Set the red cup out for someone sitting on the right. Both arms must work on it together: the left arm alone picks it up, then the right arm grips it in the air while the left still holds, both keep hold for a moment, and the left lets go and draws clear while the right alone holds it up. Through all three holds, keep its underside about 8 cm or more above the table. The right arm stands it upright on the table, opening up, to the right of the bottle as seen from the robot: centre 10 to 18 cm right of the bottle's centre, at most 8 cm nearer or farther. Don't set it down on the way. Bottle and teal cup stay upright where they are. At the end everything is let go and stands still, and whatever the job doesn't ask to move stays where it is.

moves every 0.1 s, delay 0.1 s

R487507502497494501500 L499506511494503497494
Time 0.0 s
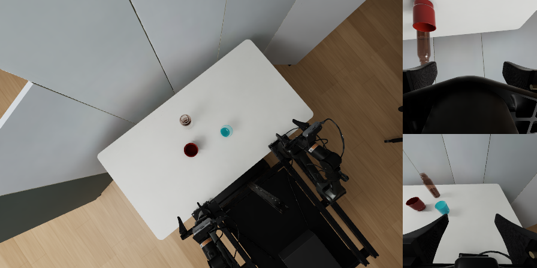C585 R603725279443549566578506563100 L488724184447546571418495442100

R473513504495487502500 L497512522489505493494
R463518505494483502500 L496517531485507491492
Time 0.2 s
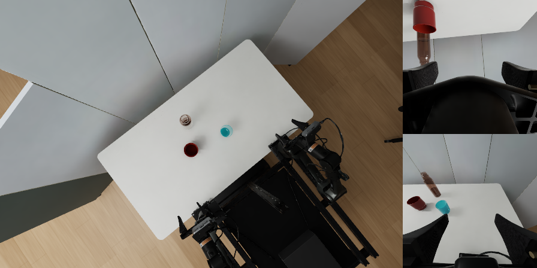C585 R601726279441550563575507565100 L487725185448550569418494443095

R459517505494483502500 L498518537485509490494
R458516504496485502500 L499517537487509491491
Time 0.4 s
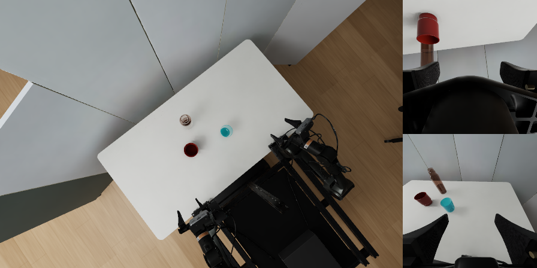C585 R595730280434553554568510573100 L486729190453559566416493447090

R458514503497486502500 L500517536488508491494
R458512502500486502500 L500515535490507492492
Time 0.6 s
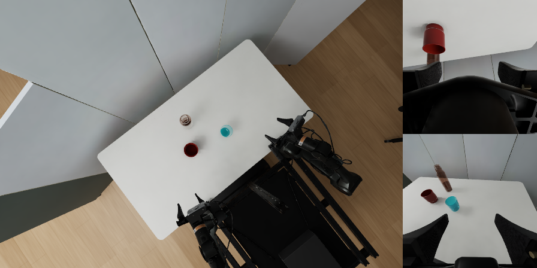C585 R588733280430554546561513578100 L486733195460568562413493451084

R458509501503486502500 L500513535491506493494
R458504500506487502500 L499511535493506494491
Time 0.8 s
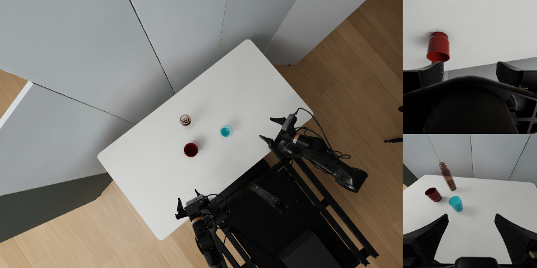C585 R581736280426555539554514583100 L486737200466575557411493455079

R458501499507488502500 L499510536494505494494
R458496498509488503500 L499510536496504495491
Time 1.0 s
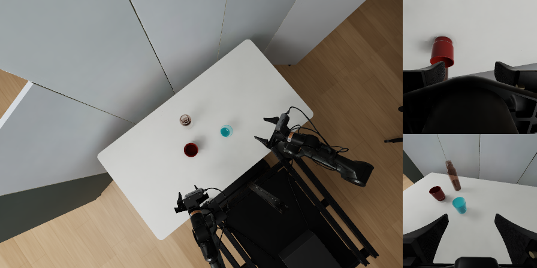C585 R574738279423554534547512587100 L486740205470579554409494458073

R458494498510489504500 L499509536497504495494
R458492495510488505500 L498508537498504496491
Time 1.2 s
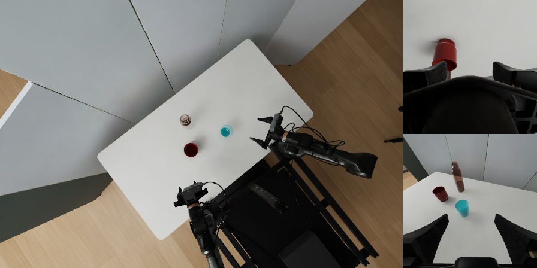C585 R567737279420552530541509591100 L486742209474582551408495461068

R458490493510487505500 L497508538498503496494
R458489490509486505500 L497507539500503497491
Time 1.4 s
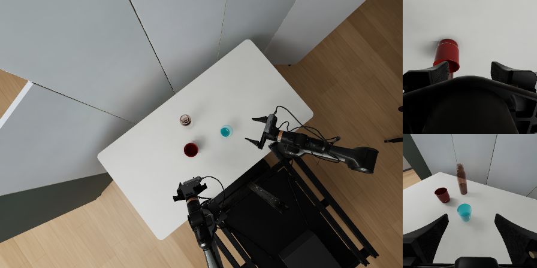C585 R561737278418550527534505594100 L486744214477584549407496462062

R458487489508486506500 L497507539501503498494
R458486488508485507500 L497508539501503498491
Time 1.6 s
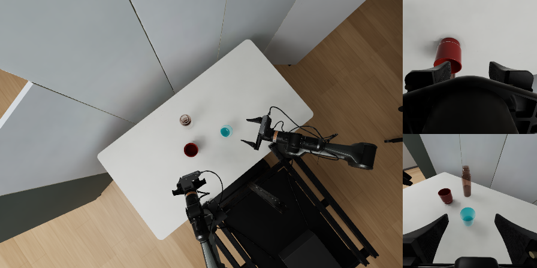C585 R555737276415548523527502596100 L485747220479586547407497464056

R458487486507484507500 L497509538501502498494
R458490483504482506500 L498510536501502499494
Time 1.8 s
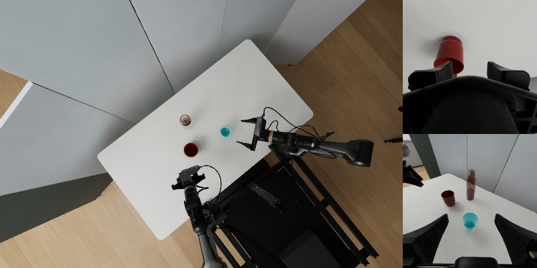C585 R548736275413545519520498598100 L484749225481587546406498465050

R459493481503480505500 L498511535
R461497481502480504500 L498511531502501499500
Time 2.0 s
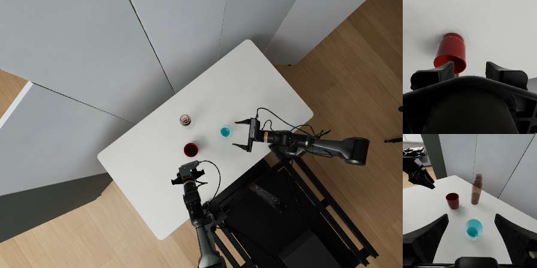C585 R542736272410543511510496599100 L484752230482587545406498467047

R464500481502480503500 L497511528502501499500
R468503483500481502500 L498510524
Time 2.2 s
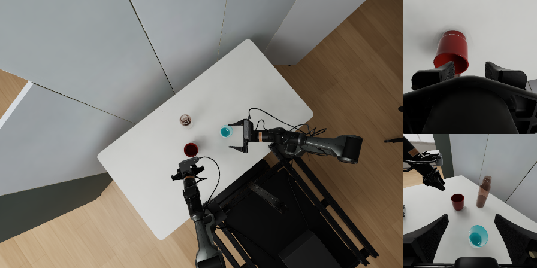C585 R535737269410543501499496600100 L484755234483588545405499467046

R472505485499481501500 L499509523
R477509487498482500500 L499508520502501499500
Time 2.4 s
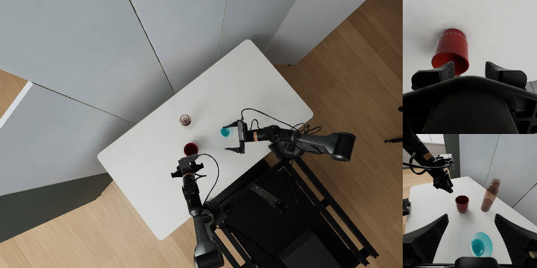C585 R530738266410542491488495599100 L483757237484588545405499468046

R482510489498484499500 L499507518
R488506493498489500500 L499504514
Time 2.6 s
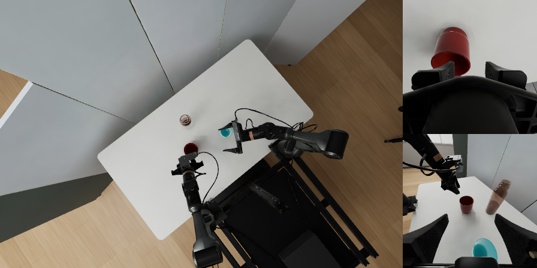C585 R527740263412543482479497598100 L483759239484588545405499468046

R491505496498491500500 L499503513
R492505498498492499500 L499504513
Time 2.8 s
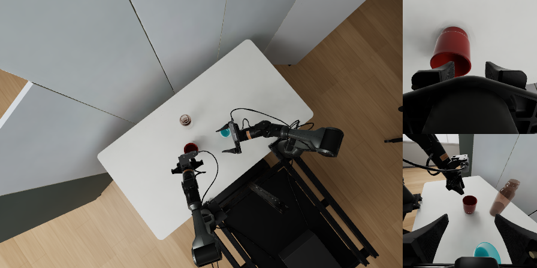C585 R525742262413544476473499596100 L483760240484588545405499469046

R493506498498492499500 L499504513
R494506498498492499500 L500503512
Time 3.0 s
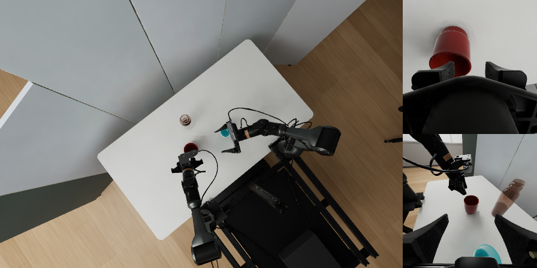C585 R524743262415544472468500595100 L483762241484588545405499469046

R495505499498493499500 L500501511
R496505500498494499500 L500501510
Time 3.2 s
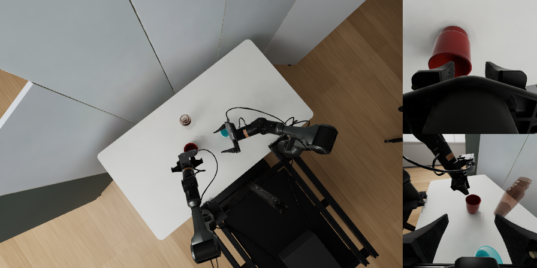C585 R523745261417545468465501594100 L483763242485588545405499469046

R496505500498494499500 L500501509
R497506500498494499500 L500501509
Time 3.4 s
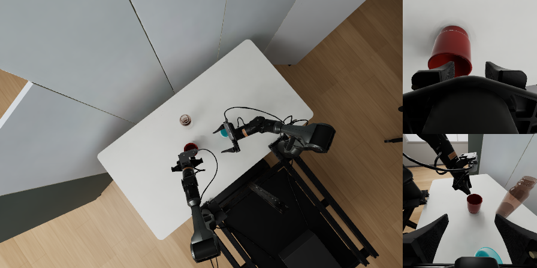C585 R523746261418546465462502592100 L483763242485588545405499469046

R497503500499496499500 L500500508
R498500500 L500499507
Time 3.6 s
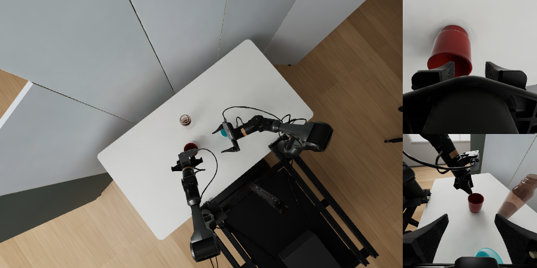C585 R523747261420546462459504591100 L483764243485588545405499469046

R498498501 L501498507
R498498501 L501498506
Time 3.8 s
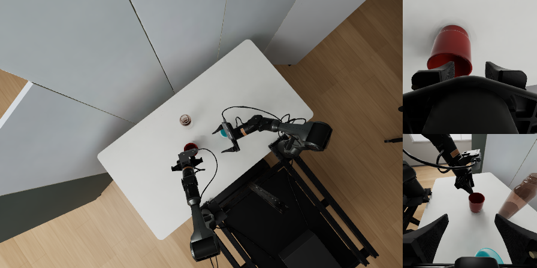C585 R523747260421547461458504591100 L483764243485588545405499469046

R498498501 L500498506
R498498502 L500498505
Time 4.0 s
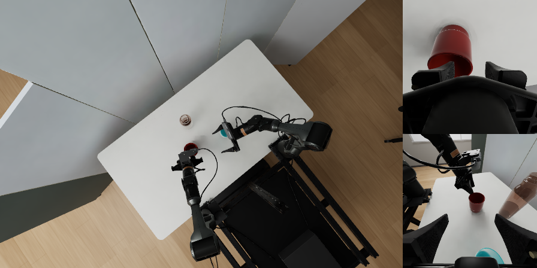C585 R523747260421547461458505591100 L483764243485588546405499469046

R498498501 L500498504
L500499502
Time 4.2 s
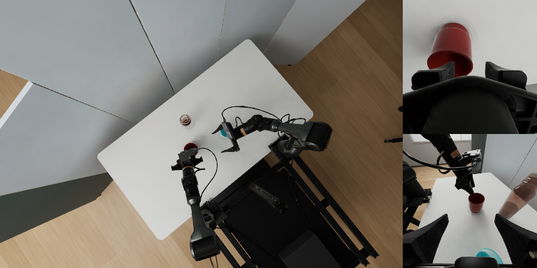C585 R523747261421547461458504591100 L483763244484587546405499469046

hold
hold
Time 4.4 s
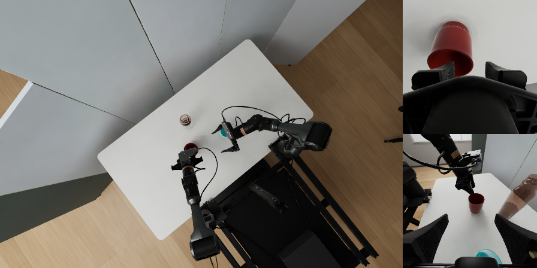C585 R522747261420546461458504591100 L483763245485587547405500469046

hold
L496507505499499500500
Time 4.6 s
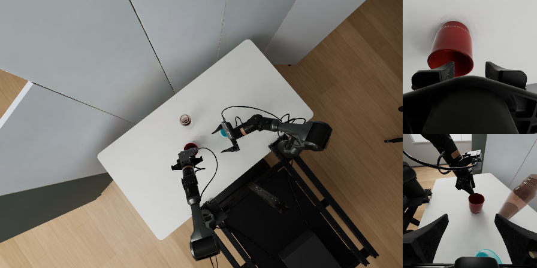C585 R522747261420546461458504591100 L483763245485587547405500469046

L491514509
L490518511500498500500
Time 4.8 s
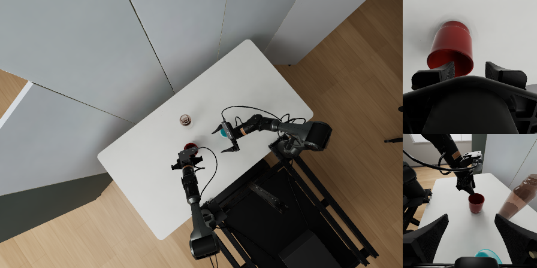C585 R522747261420546461458504591100 L482765246485587546405500469046

L490518510
L491515509
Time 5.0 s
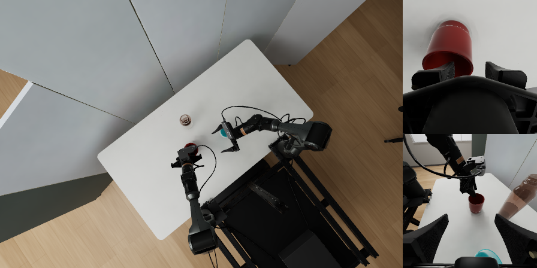C585 R522747261420546461458504591100 L481768247485588546405500468046

L492513508
L494511507
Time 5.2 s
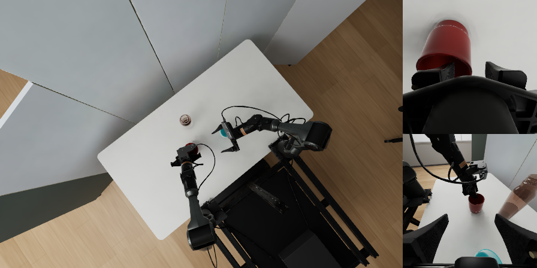C585 R522747261420546461458504591100 L480771249485588546406501467046

L495510505
L495508504500500501485
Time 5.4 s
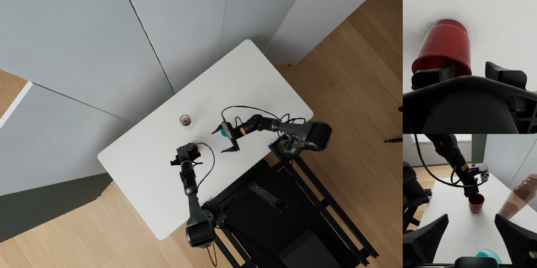C585 R522747261420546461458504591100 L480773250485588546406501467046

L495507504500500501485
L496504502500500500461
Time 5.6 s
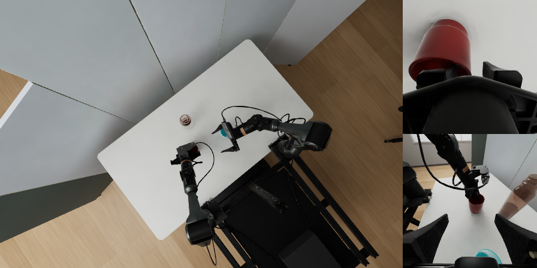C585 R522747261420546461458504591100 L480774251485588546406501467035

L496502500500500501468
L497500499500501501484
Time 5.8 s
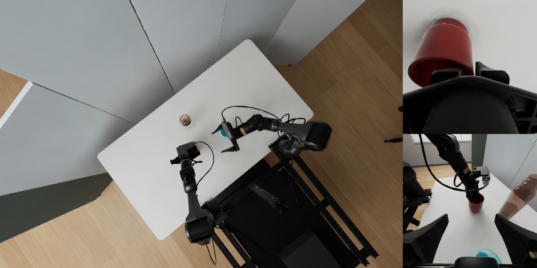C585 R522747261420546461458504591100 L479775252485588546406501467014

L497500499500501501489
L497500499499501501489
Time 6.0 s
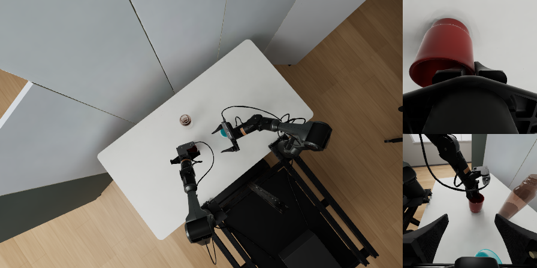C585 R522747261420546461458504591100 L479775252485587546406501467011

L497500499499500501489
L499492500499501501490
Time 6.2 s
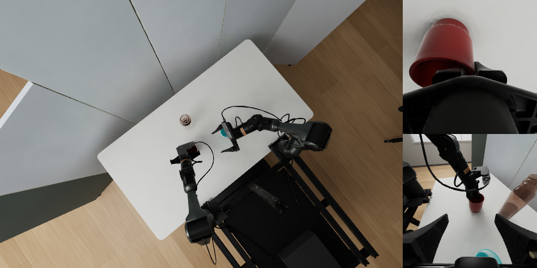C585 R522747261420546461458504591100 L479775252485587546406501467011

L502483501499503500490
L510472505499507500490
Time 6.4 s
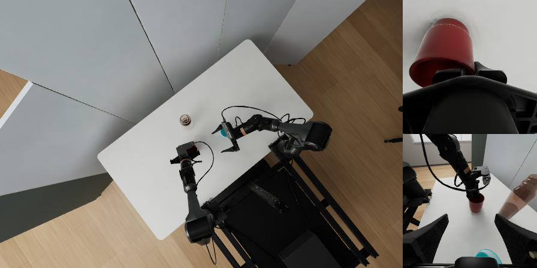C585 R522747261420546461458504591100 L479775252485588545406500467011

L517464509500511501490
L527460512500515501490
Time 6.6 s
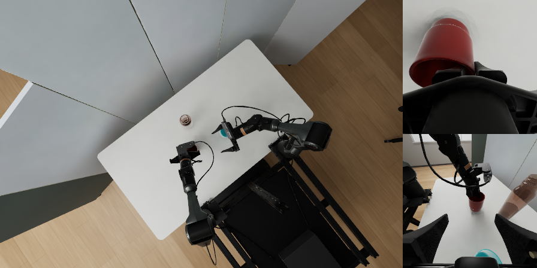C585 R522747261420546461458504591100 L480771253486588545404500471011

L535461513499519500490
L538463510499521500490
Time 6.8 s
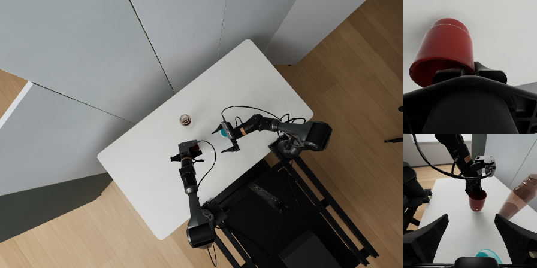C585 R522747261420546461458504591100 L484765255489588546402499479011

L539465508500522499490
L537467505500522499490
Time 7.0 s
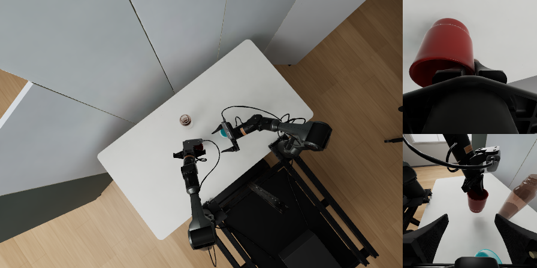C585 R522747261420546461458504591100 L489759257495588547400499490011

L535468504500523499490
L529471502501523499490
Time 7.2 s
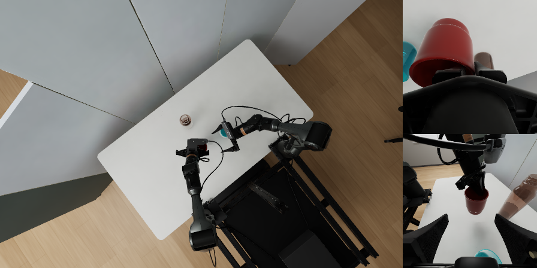C585 R522747261420546461458504591100 L495754258501588547400500502011

L525473501501522499490
L517481500501515499490
